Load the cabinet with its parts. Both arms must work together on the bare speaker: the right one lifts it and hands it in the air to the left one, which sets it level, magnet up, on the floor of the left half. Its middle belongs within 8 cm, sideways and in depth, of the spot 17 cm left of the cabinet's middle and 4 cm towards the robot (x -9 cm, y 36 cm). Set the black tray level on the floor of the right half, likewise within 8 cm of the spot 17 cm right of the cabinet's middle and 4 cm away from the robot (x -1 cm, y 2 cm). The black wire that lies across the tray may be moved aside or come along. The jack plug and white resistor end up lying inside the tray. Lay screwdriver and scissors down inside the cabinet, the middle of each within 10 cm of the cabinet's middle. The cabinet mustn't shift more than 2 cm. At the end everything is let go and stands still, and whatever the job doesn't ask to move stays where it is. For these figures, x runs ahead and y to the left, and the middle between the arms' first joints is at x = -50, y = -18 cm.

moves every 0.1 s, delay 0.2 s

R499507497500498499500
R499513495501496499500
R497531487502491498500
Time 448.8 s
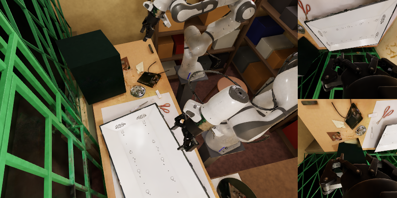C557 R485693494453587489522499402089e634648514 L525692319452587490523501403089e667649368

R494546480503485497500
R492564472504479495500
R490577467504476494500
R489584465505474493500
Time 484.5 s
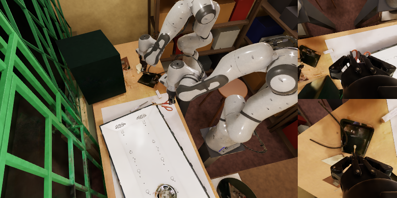C557 R489780493498600502465501406009e560627477 L530752396500600500512500401026e623624361

R509530495497507498492e463507506 L484500413499491500490
R505520492495505499492e473505507 L483503413499492500490
R501510490494503500492 L482505413499492500490
R498503491496501501492 L481509413499492500490
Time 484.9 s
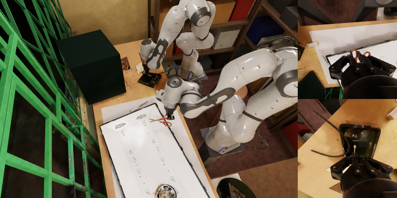C557 R493787494500600504459503409009e555629476 L526753373500600501521501402026e625624360

R498499493497501501492 L479514414498492500490
R500499493497500500514 L477518414499492500490
R501498494498500500512 L475521414499492499490
R501498495498500500511 L472522414499492499490
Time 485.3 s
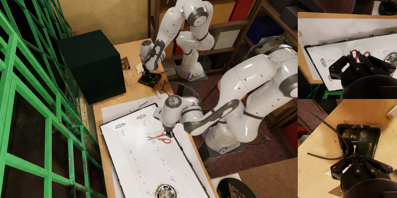C557 R492788493500600502458502409014e552630476 L522755343499600500531500405026e619623358

R501498495 L470524413499492498490
R501491495 L472535426499493498490
R501484495 L475545438500495498490
R502468487 L481552461500497498490
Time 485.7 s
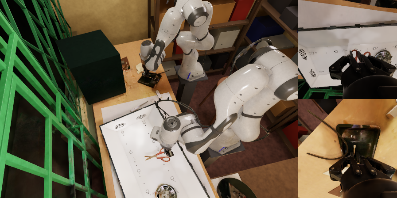C557 R491788493499600502458501409020e553629477 L518759322498600500539501408026e607622354

R508456476497502498500 L485554477
R510461454497502497514e571500471 L488545488
R505463436499501498514e569506460 L490534491
R498477436501501500514e547507464 L491521492
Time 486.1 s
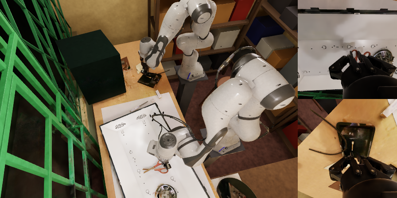C557 R491781491500600499458499409024e560627478 L515772314499600501542501409026e593624346

R493492444504501502505 L491512492
R496504471504502501500 L492507492
R498511490502503499500 L492506493
R496508501501504500500 L493506493
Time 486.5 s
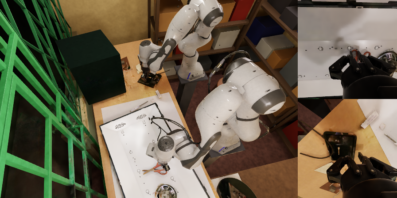C557 R491778472499600499461499408038e569628472 L515776314500600501542501409026e587625344

R494504502500504500500 L494506493
R495501498499503500500 L495506494
R497500496 L496505496
R498499496 L497504499
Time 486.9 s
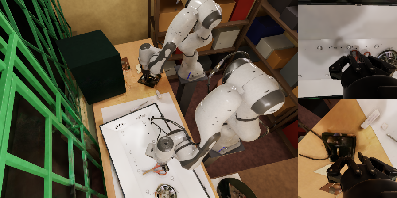C557 R490780474500600501459501409038e567629470 L514776313500600500541500409026e586626343

R498499496 L498502501
R498499497 L499500502
R499500498 L500498502
L501498501
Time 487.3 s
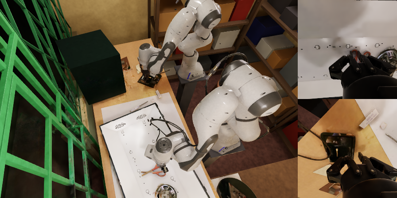C557 R490780473500600500458499409038e566628471 L513778312500600500541500409026e584626342

L501498500
L502498500
L502498500
L501498500
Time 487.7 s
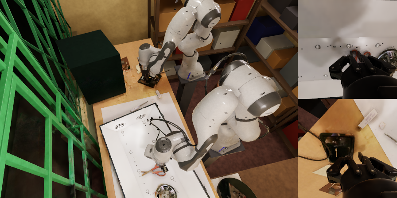C557 R490780472500600500457500409038e565628472 L513778312500600500542500409026e584626342

L501498500
L501498500
R501504501500501500500 L501498501500500500514
R501508502 L502498501500501500512
R501512502500502500500 L502492501500501500512
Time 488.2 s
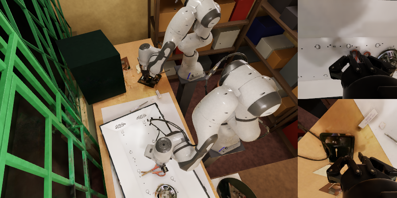C557 R490780473500600500458500409038e564628471 L513777312500600500542500409030e584626342

R501515502 L502486501500500500505
R501514500 L505468495500505500500
R501512499 L509453489500509501500
R500510500 L515440471500522504500
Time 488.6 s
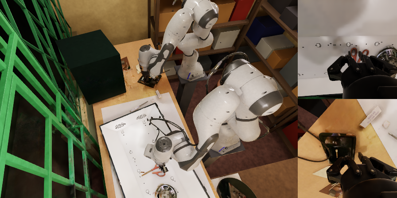C557 R490784473500600501456501410038e561629471 L512774311498600499541500409038e588625344

R500510502 L520434455500532507500
R500509503 L524441448500536508500
R500510505 L526451448501537509500
R501509506 L522464458502533507500
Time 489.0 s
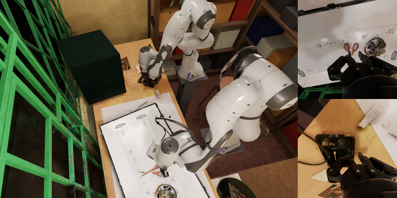C557 R490786472500600499455499411038e559630470 L514756299492600497516499401038e601623347

R501509507 L517474467502529506500
R501508507 L510482479502522504500
R501507507 L505488486502516502500
R501506507 L501494494502510500500
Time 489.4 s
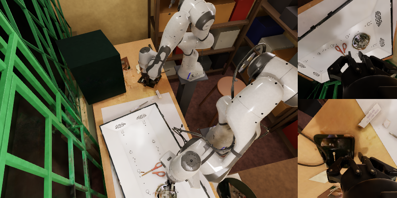C557 R490787471500600498455499411038e557631469 L521746285483598500485497401038e611622348

R501505506 L499497499503506500500
R501505506502499500462 L499499501503504499500
R501505506502499500462 L499500501503503499500
R501504506502499500466 L499500501503502499500
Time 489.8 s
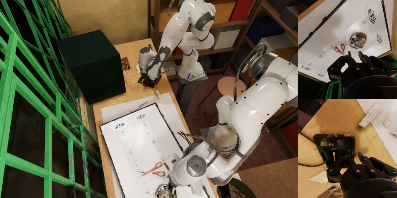C557 R490788472500600499455499411035e557631468 L521745284482598500480497402038e613622348

R501503504501499500476 L499500501503502499500
R501502501501500500487 L499500500503501499500
R503502500501500500489
R503502500501500499489 L500502498
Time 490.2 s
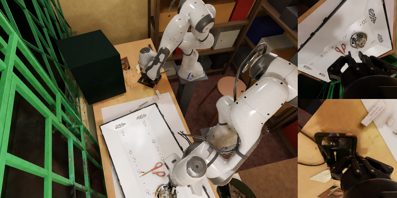C557 R490788473499600500455499411012e557632466 L521744285482598503478499402038e612622348

R503502500501500499489 L500503498
R503502500 L501503498
R503502500 L501501498
R503502500
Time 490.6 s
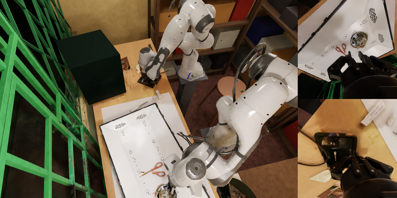C557 R489788473499600500455499411011e557632466 L521745285483598504478500402038e612622348

R503502500
R503502500
R503502500
R503502500
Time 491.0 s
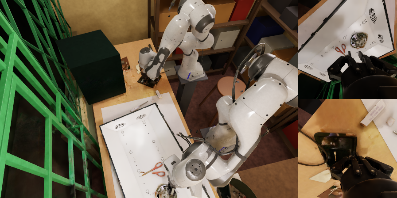C557 R489788473499600500455499411011e558632466 L521745284483598504479500402038e611622347

R503502500
R503502500
R503502500
R503502500
R503502500
R503502500
R503502500
R503502500
R503502500
R504502500
R504495500
R503489500
R500475496
R500464490
R500456482499502498490
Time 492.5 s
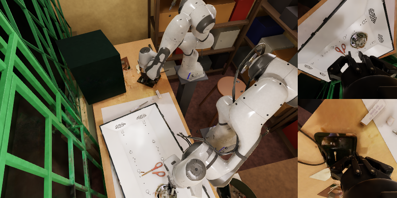C557 R487786473498600501457500410011e561631467 L521744284483598504479500402038e611622347

R501454474497502497490
R501455466498500496490
R497455462500499497490
R497458452502495498490
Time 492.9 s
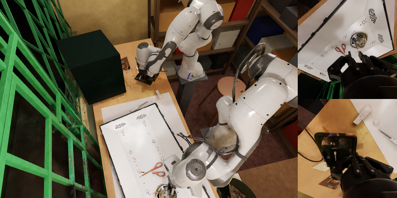C557 R485772467497600498458498409011e572629469 L521744284483598504479500402038e611622347

R498461443503492498490
R502468434504489498490
R504473429504487498490
R505479425504486498490
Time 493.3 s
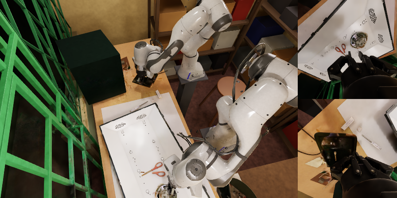C557 R482760448497600497467496406011e580630466 L521744284483598504478500402038e611622347

R506482423503486497490
R504486423503486497490
R501488424502486497490
R498490424502486497490
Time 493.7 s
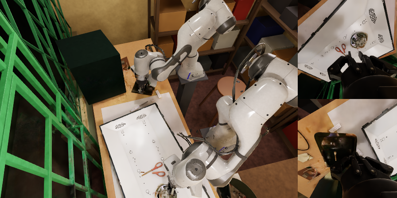C557 R485755422497600498486498401011e582632462 L521745284483598504478500402038e611622347

R496492424503486498490
R495495424503485498490
R494498424504484499490e480527463
R493503423504484500490e479533460
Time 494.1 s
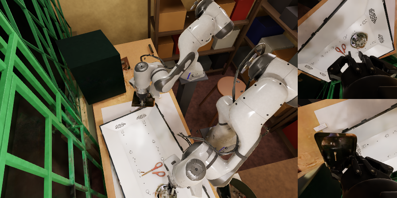C557 R487754396499600496503496400011e578637455 L521745284483598504478500402038e611622347

R493505421504484500490
R491507421504483500490
R490507419503483500490
R490510418503483500490
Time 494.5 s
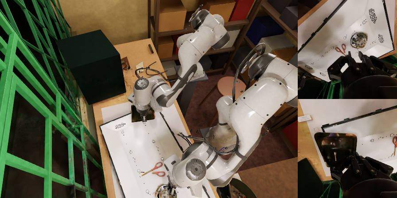C557 R488757371500600498521498402011e573647444 L521745284483598504478500402038e611622348

R489511417503484500490
R489520430503487500490e462559468
R488528443502489501490e463557474
R487533466502494501490
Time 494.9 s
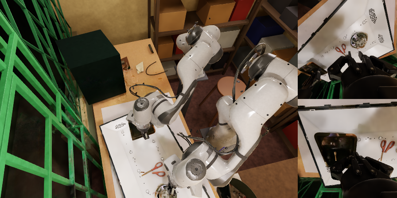C557 R489764344501600498539498408011e566663432 L521745284483598504478500402038e611622348

R486531484502497502490
R487520494
R489508496
R490496495
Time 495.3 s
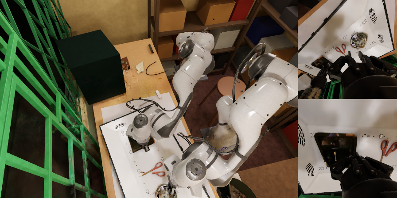C557 R488776339501600500543500410012e560673427 L521745284483598504478500402038e611622348

R491496498
R492496499
R492496499
R492496499
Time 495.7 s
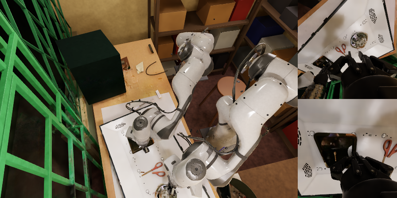C557 R488776338501600500544500410012e560675427 L521745284483598504478500402038e611622348

R492496499
R492496499
R494496500
R496496500
R499496499
R500496499
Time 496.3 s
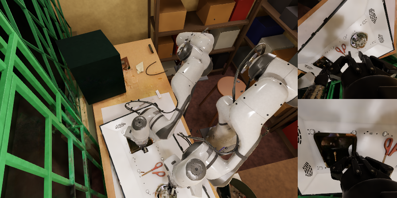C557 R486776338500600499543499410012e559675427 L521745284483598504478500402038e611622348

R501497500
R500497501
R500498502
R500498502
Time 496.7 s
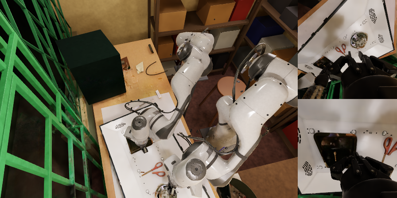C557 R486776337500600499543499410012e559675427 L521745284483598504478500402038e611622348

R500498502
R501498502
R501498501
R502498501
R502498501
